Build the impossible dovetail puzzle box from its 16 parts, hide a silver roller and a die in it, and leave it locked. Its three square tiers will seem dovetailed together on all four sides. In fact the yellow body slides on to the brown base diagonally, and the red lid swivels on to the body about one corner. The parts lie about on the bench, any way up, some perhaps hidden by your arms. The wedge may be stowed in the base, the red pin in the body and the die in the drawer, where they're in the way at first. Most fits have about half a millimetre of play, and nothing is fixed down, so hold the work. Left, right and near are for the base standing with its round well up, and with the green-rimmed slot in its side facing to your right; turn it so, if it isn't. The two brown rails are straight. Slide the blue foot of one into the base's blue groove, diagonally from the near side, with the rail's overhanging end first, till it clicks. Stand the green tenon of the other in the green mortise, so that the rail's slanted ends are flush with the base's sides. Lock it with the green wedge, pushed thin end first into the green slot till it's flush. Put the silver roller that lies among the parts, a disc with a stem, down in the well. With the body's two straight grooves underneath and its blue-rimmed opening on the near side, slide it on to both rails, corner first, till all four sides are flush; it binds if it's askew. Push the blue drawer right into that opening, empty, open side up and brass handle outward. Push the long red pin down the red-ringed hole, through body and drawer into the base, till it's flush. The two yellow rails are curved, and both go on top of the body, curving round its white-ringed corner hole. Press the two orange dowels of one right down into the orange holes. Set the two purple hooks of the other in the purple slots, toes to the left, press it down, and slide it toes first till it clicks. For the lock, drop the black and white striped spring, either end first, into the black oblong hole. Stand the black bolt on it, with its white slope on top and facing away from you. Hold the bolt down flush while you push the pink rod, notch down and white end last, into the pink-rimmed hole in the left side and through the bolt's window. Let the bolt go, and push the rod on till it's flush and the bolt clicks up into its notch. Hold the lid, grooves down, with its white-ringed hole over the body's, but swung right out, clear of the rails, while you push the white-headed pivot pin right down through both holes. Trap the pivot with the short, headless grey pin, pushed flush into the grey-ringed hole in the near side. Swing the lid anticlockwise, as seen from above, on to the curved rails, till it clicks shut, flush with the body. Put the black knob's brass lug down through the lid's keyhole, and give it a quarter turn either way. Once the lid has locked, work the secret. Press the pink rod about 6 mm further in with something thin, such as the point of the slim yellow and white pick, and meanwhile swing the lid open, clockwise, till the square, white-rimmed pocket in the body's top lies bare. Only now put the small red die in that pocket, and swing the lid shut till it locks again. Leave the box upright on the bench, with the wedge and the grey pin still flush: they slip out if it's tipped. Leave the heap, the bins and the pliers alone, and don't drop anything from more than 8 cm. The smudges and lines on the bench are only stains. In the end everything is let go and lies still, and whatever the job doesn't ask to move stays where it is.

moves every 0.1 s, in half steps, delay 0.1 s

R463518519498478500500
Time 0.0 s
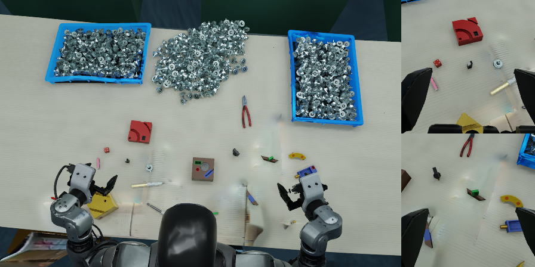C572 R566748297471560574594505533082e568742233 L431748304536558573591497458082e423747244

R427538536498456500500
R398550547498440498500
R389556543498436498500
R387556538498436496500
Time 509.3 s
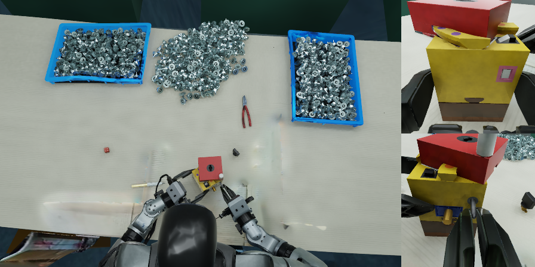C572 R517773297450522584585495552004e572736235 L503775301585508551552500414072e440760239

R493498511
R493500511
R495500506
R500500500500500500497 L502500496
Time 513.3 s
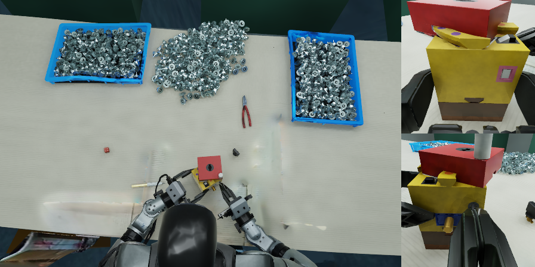C572 R516773298447506585585499553000e568743234 L503775302585507552552500415072e440760239

R495504510
R497502506
R498504502
hold
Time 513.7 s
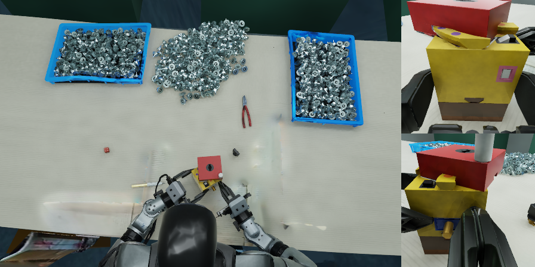C572 R515773299447506585585500553000e567743235 L503775302585507552552500415072e440760239

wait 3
R498502504
R498502504
hold
hold
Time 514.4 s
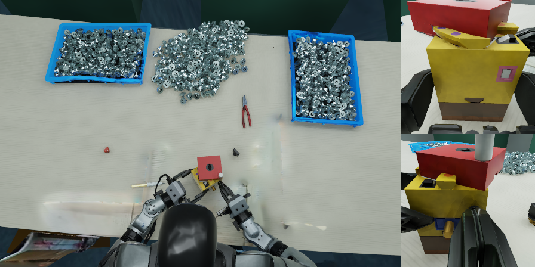C572 R515773299448507585585500553000e567743235 L502775302585508552553500415072e440760239

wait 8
R500500500
hold
hold
hold
hold
hold
hold
hold
R522496494500496496500
R541492489499492492500
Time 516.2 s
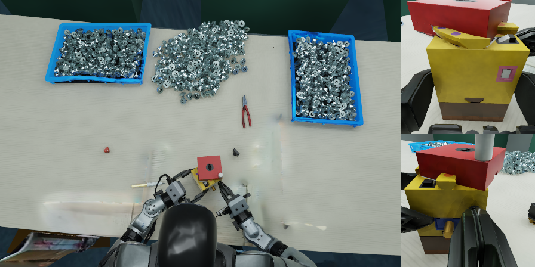C572 R516773299447507585585500553000e568742235 L503775302585508552552500415072e440760239

R567480512498482478500
R576468540497474470500
R572468566487466459500
R561474575476464456500
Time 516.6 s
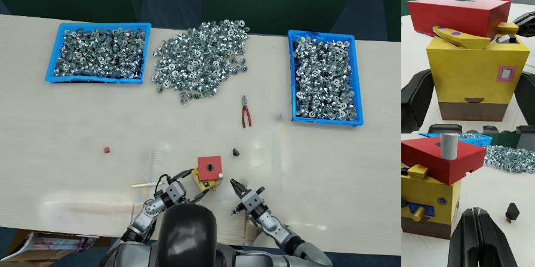C572 R526770302438519576576488564000e574732239 L503775302585508552552500415072e440760239

R532476572462464459500
R505476560453464466500
R475484534454474480500
R457494516463484489500
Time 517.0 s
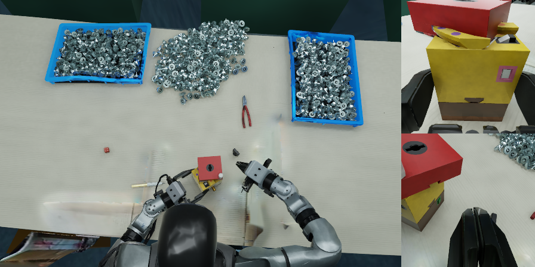C572 R528765314429547552553487584000e575720250 L503775302585508552552500415072e440760239

R458500504474492496500
R466496507484494499500
R485492509492498499500
R491490511
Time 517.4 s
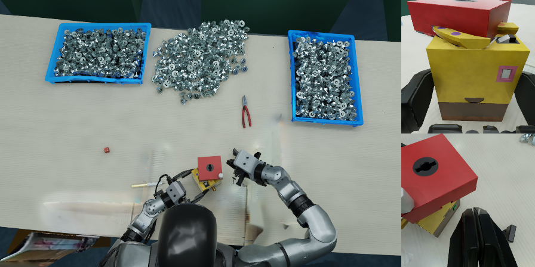C572 R521766314427557538546500589000e573720257 L503775302585508552552500415072e440760239

R499490512
R499488512
R499484514504502504500
R499484514506502503500
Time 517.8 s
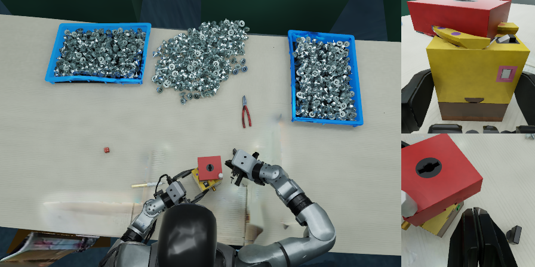C572 R520767313428559536546502589000e573720258 L503775302585507552552500415072e440760239

R501484514506502501500
R501484516506502501500
R501486514506502501500
R501486516506502501500
R503486514506502501500
R503486514506502501500
R503486516506502501500
R503486516506504501500
R503486516506504501500
R503484514506502501500
R503486514506502501500
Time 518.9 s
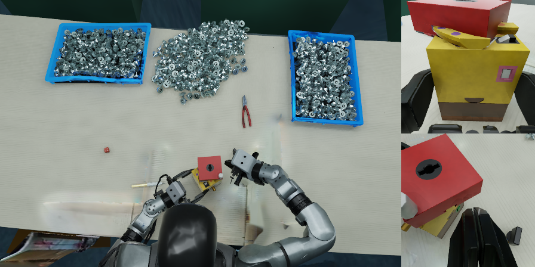C572 R520767313427559536546502589000e573720258 L503775302585507552552500415072e440760239

R503486514506502501500
R503486514506502501500
R503486514506502501500
R503486514506502501500
R503486514506502501500
R503486514506502501500
R503486514
R501488510
R501492506
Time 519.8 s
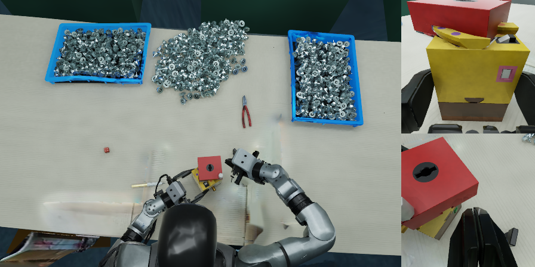C572 R520766314427558537547501589000e573720258 L503775302585507552552500415072e440760239

R500494504
R500494504
R496494504502492500500
R492494505502482502500
R490496505502476500500
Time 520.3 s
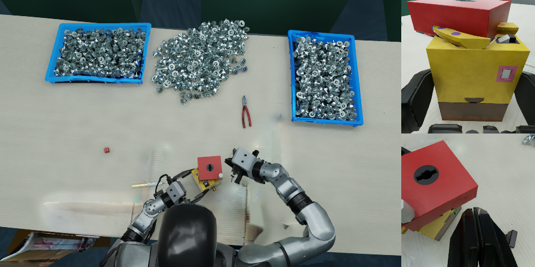C572 R520765315426557536544501590000e573720259 L503775302585507552552500415072e440760239

R490502503500474498500
R490504501500474498500
R486504501500476498500
R486504501500482498500
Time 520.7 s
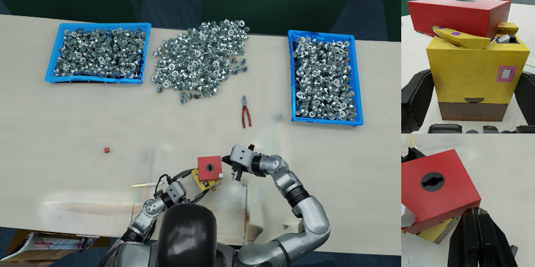C572 R517764315421556524530501595000e570722262 L503775302585507552552500415072e440760239

R484504501500486498500
R484504497500488498500
R482502498500490498500
R488502497500492500500
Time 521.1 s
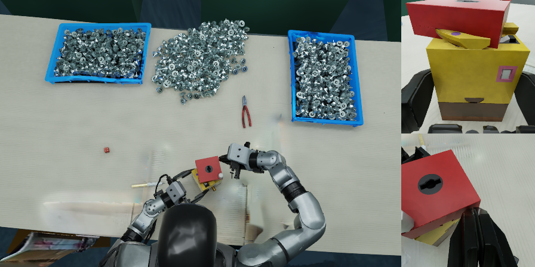C572 R515764316420557518523501597000e569723265 L503775302585507552552500415072e440760239

R486502495500492500500
R486502495500492500500
R483500493500492500500
R481500494500486500500
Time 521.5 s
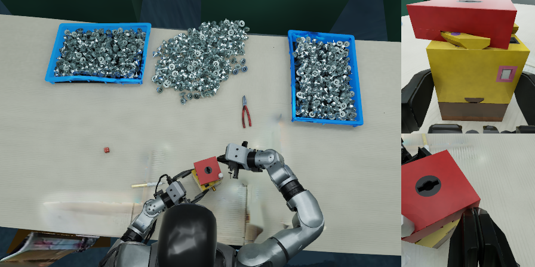C572 R513764315419557515519501598000e568723266 L503775302585507552552500415072e440760239

R483500493502480498500
R486502495502480498500
R494504497500488498500
R498504498
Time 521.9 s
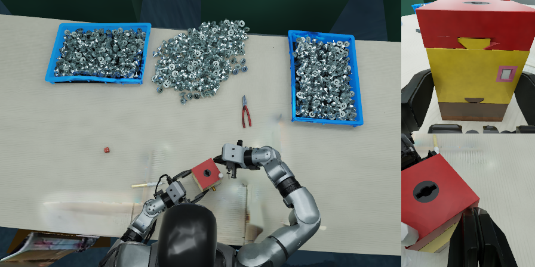C572 R511764314418556508510501599000e566724268 L503775302585507552552500415072e440760239

hold
hold
hold
hold
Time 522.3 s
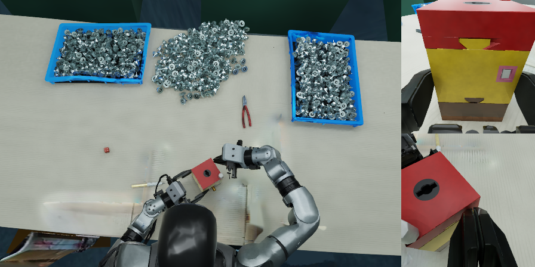C572 R511764314418557507509501600000e566724269 L503775302585507552552500415072e440760239

hold
hold
hold
R517500511500500498500
R536500521499500494500
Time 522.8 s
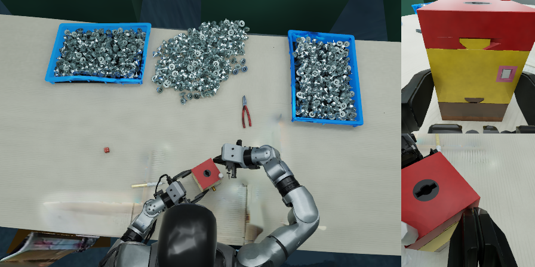C572 R511764314418557506508501600000e565724269 L503775302585507552552500415072e440760239

R529500516500496476500
R512500503499492460500
R501504490497492460500
R503510490495496468500
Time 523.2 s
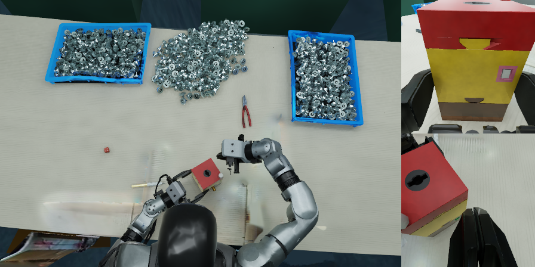C572 R513763316426568503504499600000e564721272 L503775302585507552552500415072e440760239

R507510493496500480500
R506506498499500486500
R502504498499500492500
hold
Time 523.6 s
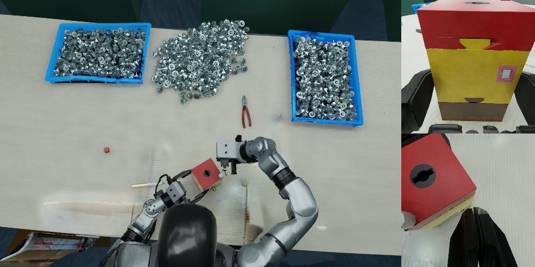C572 R514764315435576501502501600000e563718273 L503775302585507552552500415072e440760239

hold
hold
hold
R496500500500492500500
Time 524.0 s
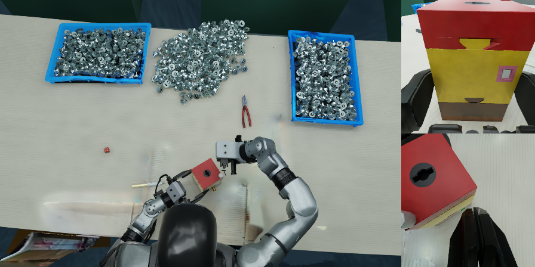C572 R514764315436577501502501600000e563718273 L503775302585507552552500415072e440760239

R492500499500482500500
R490500499500474500500
R492500499502474500500
R492500499502474500500
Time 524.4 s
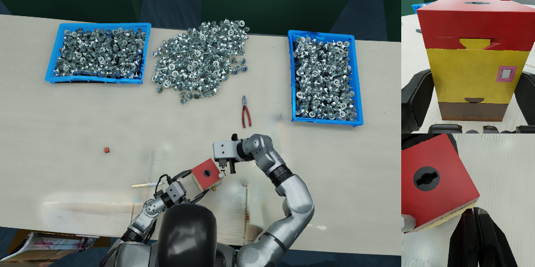C572 R512764315436576494491501600000e561719275 L503775302585507552552500415072e440760239

R494500497500476500500
R494500497500476498500
R494500497500476498500
R496500496500484500500
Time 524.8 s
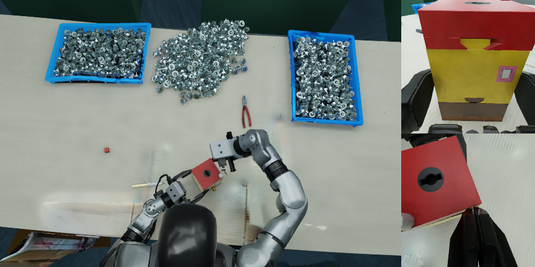C572 R510764314438577485477500597000e557720278 L503775302585507552552500415072e440760239

R498500496500490502500
R498500496
R498500496
R498502496
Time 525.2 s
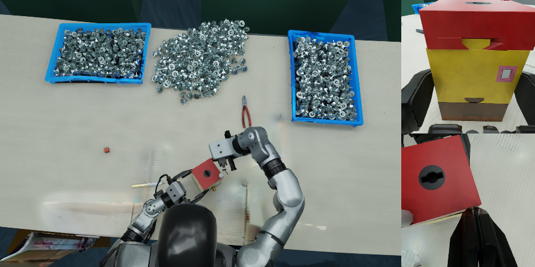C572 R510764314439577483472499596000e555720279 L503775302585507552552500415072e440760239

R498502496
R498500496
R498500496
R498500496
R498500496
R498500496
R498500496
R498500496
R498500496
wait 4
R517504509498500500500
R534506521498502498500
R541516533493526485500
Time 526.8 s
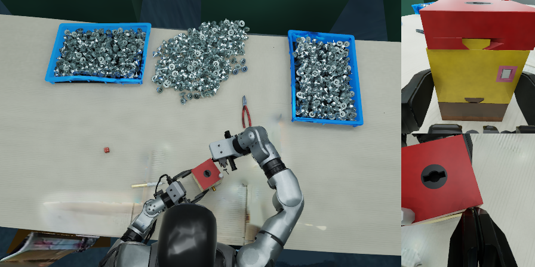C572 R511764314439576480470501595000e555720279 L503775302585507552552500415072e440760239

R546522542490550471500
R545528538487562459534
R545534536486566455534
R551534534488568455525
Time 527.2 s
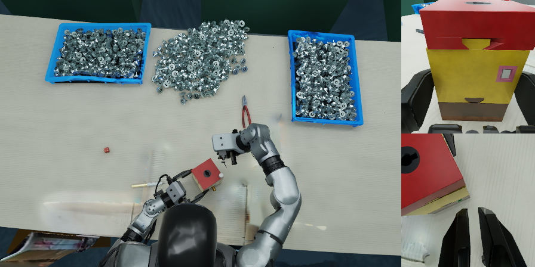C572 R515768319446583487493511599018e553719281 L503775302585507552552500415072e440760239

R553532532490568453506
R554528528490568453500e471480516
R556524525490568453500
R562522519492570454500
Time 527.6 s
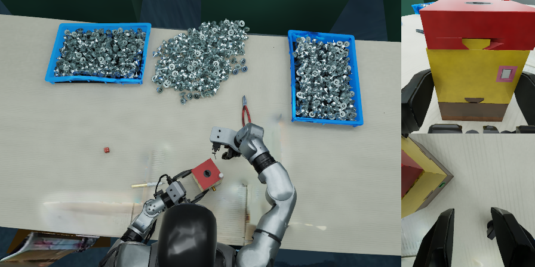C572 R521773323468595497536515592033e547717284 L503775302585507552552500415072e440760239

R568520516492572453500
R563510513496564456500
R559504511499556460500
R555498509499542470500
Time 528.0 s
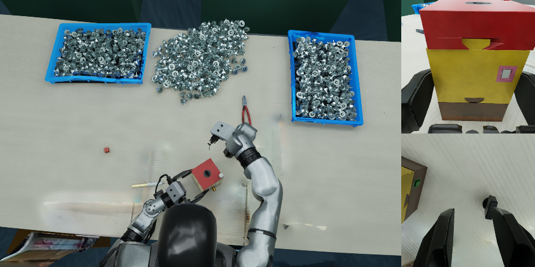C572 R527777324489599499567509573033e539717286 L503775302585507552552500415072e440760239

R545496508500532476500
R541494511502522480500
R537494511504514482500
R533492511505508486500
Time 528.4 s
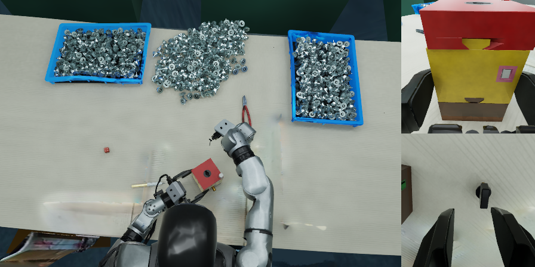C572 R529777324494600497576506565033e535717287 L503775302585507552552500415072e440760239

R531490509505506488500
R527490510505504488500
R525490510505504490500
R527492512507504489500
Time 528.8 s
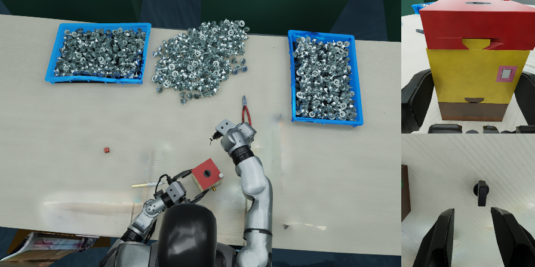C572 R530777324495600497577506564033e534717287 L503775302585507552552500415072e440760239

R527492510507504489500
R525492510505504490500
R523494508503504490500
R525494508503504490500
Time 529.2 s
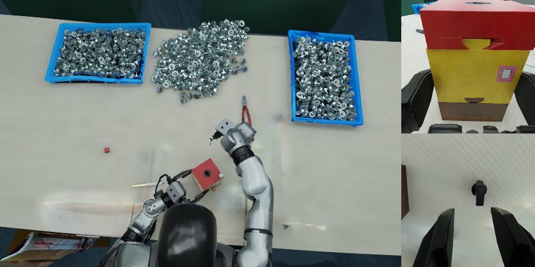C572 R530777324496600498577505564033e535717287 L503775302585507552552500415072e440760239

R527492510505504490500
R527492510505504490500
R527492510505504490500
R527492510505504490500
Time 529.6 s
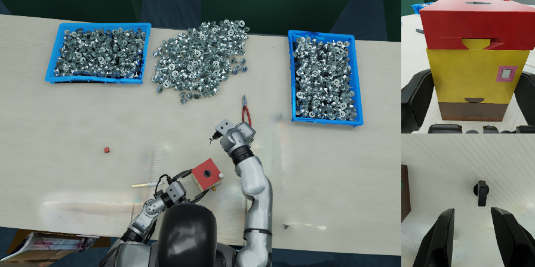C572 R530777324496600497577505564033e534717287 L503775302585507552552500415072e440760239

R527492510505504490500
R527492510505504490500
R527492510505504490500
R527492510505504490500
R523492508505504490500
R515494507503502494500
R508496503
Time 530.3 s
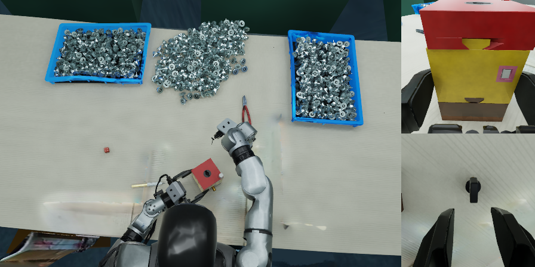C572 R532777325499600499578501563033e534717287 L503775302585507552552500415072e440760239

R504498502
hold
hold
hold
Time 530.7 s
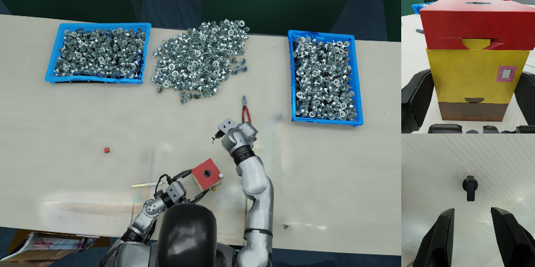C572 R533776325500600499578500563033e534717287 L503775302585507552552500415072e440760239

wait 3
R500514502498502502494
R498526502496502502494
R502532502
R508528499
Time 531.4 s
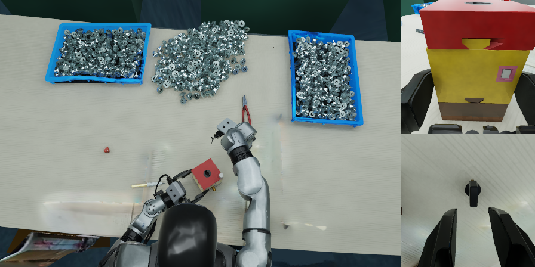C572 R532779325498600498578502562029e531719287 L503775302585507552552500415072e440760239

R510524499498502500500
R506522498
R506516499
R508514499
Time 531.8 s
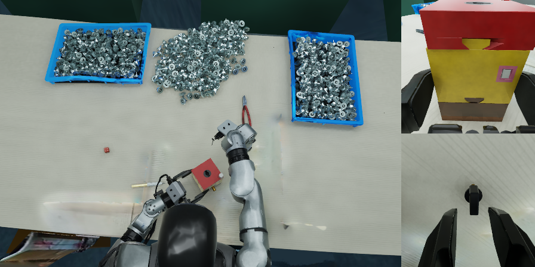C572 R532782325497600498579503561028e527722286 L503775302585507552552500415072e440760239

R504516500
R504520496500498496500
R502514498
R502508498
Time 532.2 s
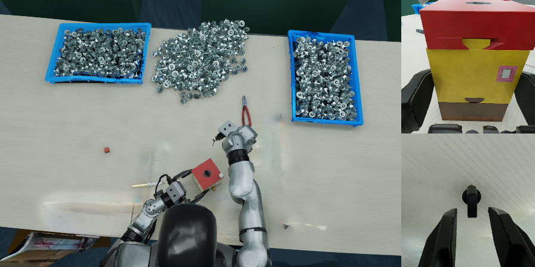C572 R533784325497600499579503561028e527723286 L503775302585507552552500415072e440760239

R502504498
R502504498
R502504498
R502504498
R502504498
hold
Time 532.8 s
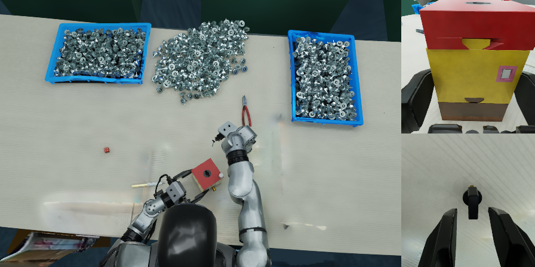C572 R533785325498600499579502562028e527724286 L503775302585507552552500415072e440760239

hold
hold
R500504500
R500506498
R500504500
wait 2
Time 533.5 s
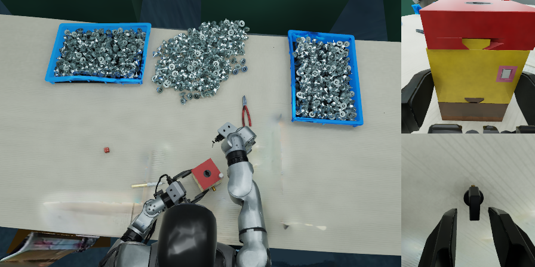C572 R533786324498600499579502562028e526724286 L503775302585507552552500415072e440760239

hold
R500500500500500500472
R500500500500500500472
R500500500500500500485
R500500500500500500492
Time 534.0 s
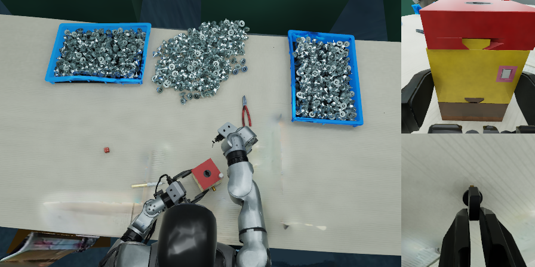C572 R533786325499600499579502562009e527724286 L503775302585507552552500415072e440760239

R500500500500500500492
R498500500500500500492
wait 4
R496476500
R494450502500500502492
R487434509506478503492
R479434514510458505492e583446503
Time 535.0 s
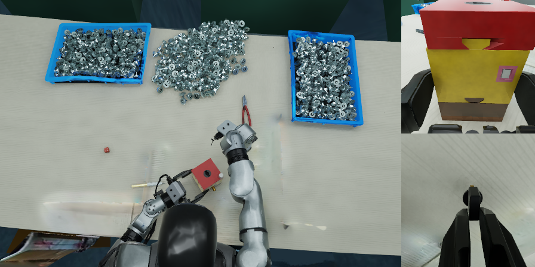C572 R533781326499600499578501563009e529721286 L503775302585507552552500415072e440760239

R449442512513434509492
R431446518513420509492
R441446515515418507492
R443448515514416505492
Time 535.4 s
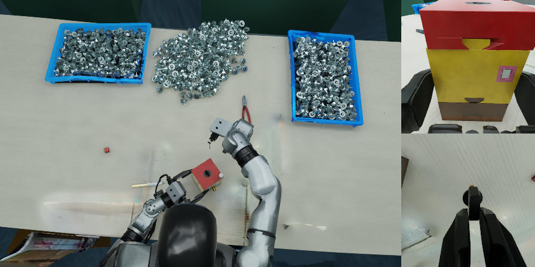C572 R527771329496600506551497586009e540713286 L503775302585507552552500415072e440760239

R442450507514416505492
R442452501512414505492
R443454493512416505492
R443456489510414503492
